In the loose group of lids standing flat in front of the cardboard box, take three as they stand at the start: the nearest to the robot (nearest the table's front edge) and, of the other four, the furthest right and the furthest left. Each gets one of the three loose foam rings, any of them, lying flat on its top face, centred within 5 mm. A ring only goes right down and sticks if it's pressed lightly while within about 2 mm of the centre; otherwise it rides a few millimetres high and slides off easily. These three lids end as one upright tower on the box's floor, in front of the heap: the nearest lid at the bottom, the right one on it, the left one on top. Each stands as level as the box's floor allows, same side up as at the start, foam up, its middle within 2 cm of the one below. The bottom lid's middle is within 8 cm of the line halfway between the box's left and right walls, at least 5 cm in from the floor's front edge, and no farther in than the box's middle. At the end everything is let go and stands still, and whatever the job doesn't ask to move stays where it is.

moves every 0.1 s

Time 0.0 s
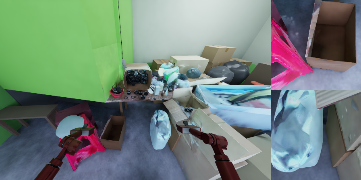C534 R604678371500566575600502498074e607643246 L397682367498568573600501502074e392643243 E500534

R493497497498502500500 B500500499
R486493494496504500500 L497499499
R475489489492510502500 L497500499
R467486485487515503500
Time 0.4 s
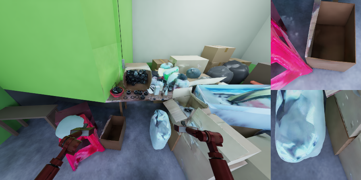C534 R596675367507574567599503486074e597643250 L397682367498568573600501502074e392643243 E500534

R463485485485516502500
R465484486485517502500
R469486488489513502500
R474488490492509501500
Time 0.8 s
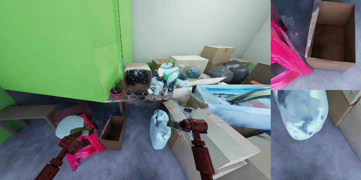C534 R582669361518586549593501464074e579638260 L397682367498568573600501502074e392643243 E500534

R483491493495506501500
R490494497498503501500
R495497499
R499498500e504500503
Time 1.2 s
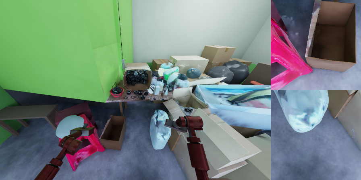C534 R578668359519588544592500460074e575635263 L397682367498568573600501502074e392643243 E500534

Re505500502
hold
hold
B505498505
B509497510
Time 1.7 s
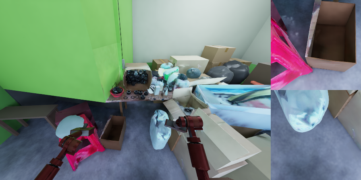C534 R578668359519588544592500460074e576636264 L397682367498568573600501502074e392643243 E500534

B514495514
B517494516
B518493517
B518493518
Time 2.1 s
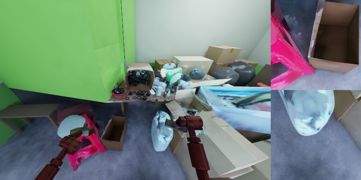C534 R577670362518588545592500462074e577638266 L396684367497568573600501503074e393645243 E500534

B518493518
B518493518
B518492518
B518492518
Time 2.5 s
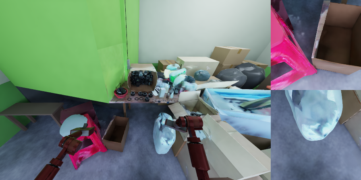C534 R574670356519588545592500461074e573638261 L393684364498568573600501502074e389645239 E500534

B518492518
B518493518
B518493518
B518493518
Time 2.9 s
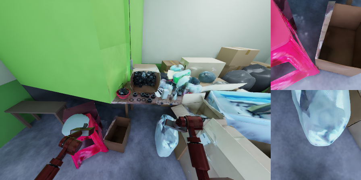C534 R579666361519588544592500460074e577634265 L398681369498568573600501502074e393641245 E500534

B518493518
B518493518
B518493518
B518493518
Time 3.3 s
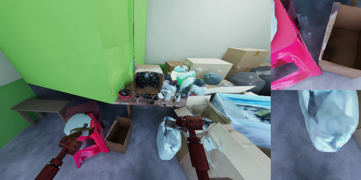C534 R579668359518588545592500461074e578636263 L398683365497568573600501503074e395644240 E500534

B518492518
B517492518
B517492518
B517493518
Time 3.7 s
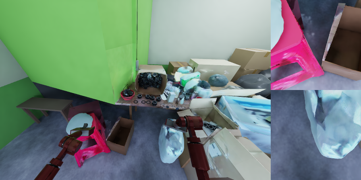C533 R576667361519588545592500461074e575635265 L395682368497568573600501503074e391643243 E500534

B518493518
B518493518
B518493518
B518493518
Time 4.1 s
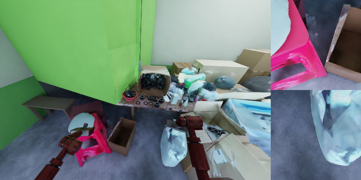C534 R580666360518588545592500462074e580634264 L399681365497568573600501503074e396641241 E500534

B518493518
B518492518
B518492518
B518492518
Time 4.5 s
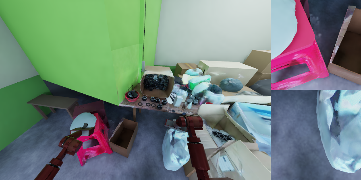C533 R575666359519588544592500460074e573634263 L395680369498568573600501501074e389641244 E500534

B517493518
B517493518
B517493518
B518493518
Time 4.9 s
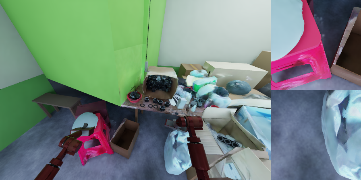C534 R579669358519588545592500461074e578637262 L398684365498568573600501502074e394645241 E500534

B518492518
B518492518
B518492518
B518493518
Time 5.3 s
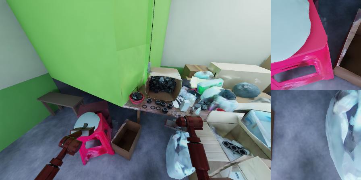C534 R579670356519588544591500459074e577638260 L398685366499568573600501501074e393645242 E500534

B517493518
B517493518
B517493518
B518493518
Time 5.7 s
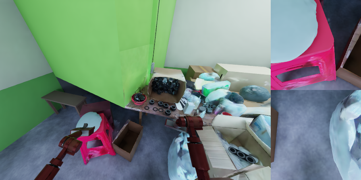C533 R572664357519588545592500461074e571632261 L391678364497568573600501503074e388639239 E500534

B518493518
B518493518
B518493518
B518493518
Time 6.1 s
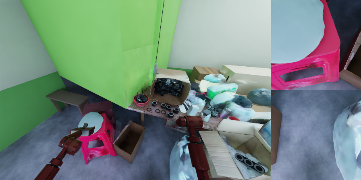C534 R577666360519588545592500461074e576634264 L397681367498568573600501502074e392642243 E500534

B518493518
B518493518
B517493518
B517494518
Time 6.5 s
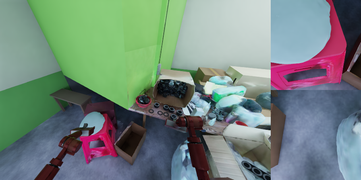C534 R579669361519588544592500460074e578637265 L399684369498568573600501502074e394644245 E500534

B518494518
B518494518
B518494518
B518494518
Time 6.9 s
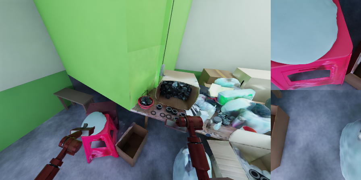C534 R579664360519588544592500460074e577632264 L398679368498568573600501502074e393639244 E500534

B518495518
B519495519
B519495518
B519495518
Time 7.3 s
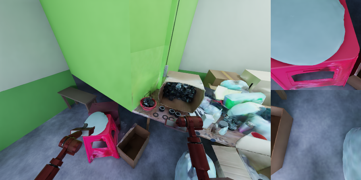C533 R579663358519588544592500460074e577631263 L398678367498568573600501502074e393639242 E500534

B519494518
B518494518
B518494518
B518495518
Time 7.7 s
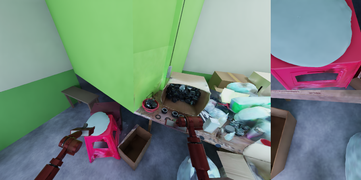C534 R576669363519588545592500461074e574637267 L395683370498568573600501502074e391644245 E500534

B518495518
B519495518
B519495518
B519495518
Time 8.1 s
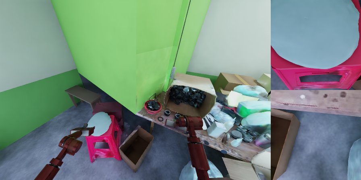C534 R578671360519588544592500460074e576639265 L397685369498568573600501502074e392646244 E500534

B519494518
B518494518
B518494518
B518495518
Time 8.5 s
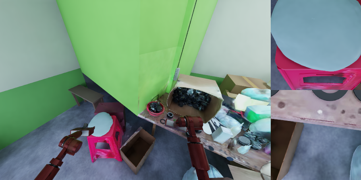C534 R575664360519588544591500460074e573632264 L395678369499568573600501501074e389639245 E500534

B518495518
B519495518
B519494518
B519494518
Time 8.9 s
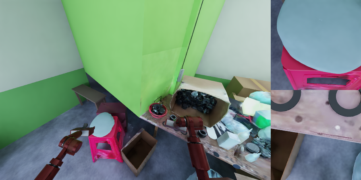C534 R578671358519588545592500460074e576639263 L397685367498568573600501502074e392646242 E500534

B519494518
B518495518
B518495518
B518495518
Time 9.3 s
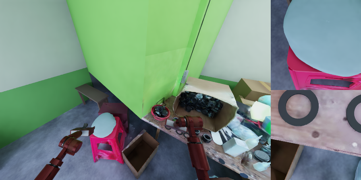C533 R577666359519588544591500459074e574634264 L396681369499568573600501501074e390642245 E500534

B519494518
B519494518
B519494518
B519494518
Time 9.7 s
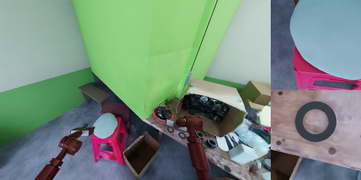C533 R577666359519588544592500460074e575634263 L396680368498568573600501501074e391641244 E500534

B514496513
B509498508
hold
hold
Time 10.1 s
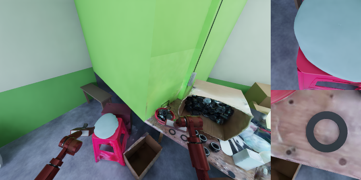C534 R579671362519588544592500460074e577639266 L398685371498568573600501502074e394646246 E500534

hold
hold
hold
E267546
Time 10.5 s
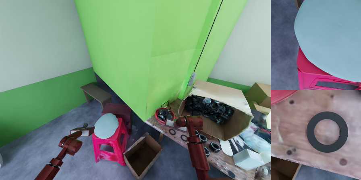C534 R579671362519588544592500460074e577639266 L399685371498568573600501502074e394646246 E494535

E267546
E314516
E384501
E456500
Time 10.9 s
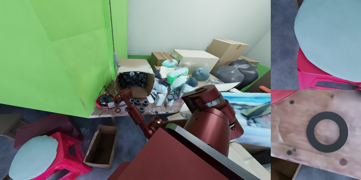C541 R466664370482588545593500537074e533632302 L333679248446568550569501572074e418639157 E455543

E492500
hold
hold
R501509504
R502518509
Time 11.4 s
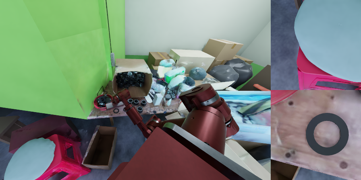C541 R462666371480587545592500540074e531633303 L332679243445568549567501574074e420640155 E454543

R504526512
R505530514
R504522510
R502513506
